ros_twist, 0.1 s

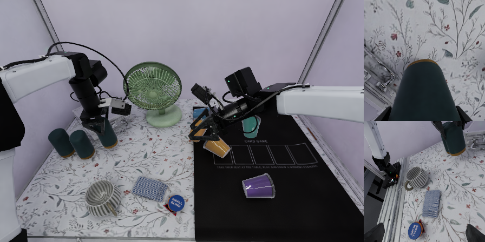R 307 -17 217, -15 90 -42, 89 -6 -45, 88. L 401 307 144, -2 -8 -100, -99 -15 3, 66. Camera -74 2 598, 74 3 -67, 2 -100 -2

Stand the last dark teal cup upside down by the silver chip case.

right_twist: {linear: {x: 0.000, y: 0.000, z: 0.000}, angular: {x: 0.00, y: 0.00, z: 0.00}}
right_gripper: {position: 0.089}
left_twist: {linear: {x: -0.025, y: 0.013, z: -0.108}, angular: {x: 0.00, y: 0.12, z: 0.03}}
left_gripper: {position: 0.064}
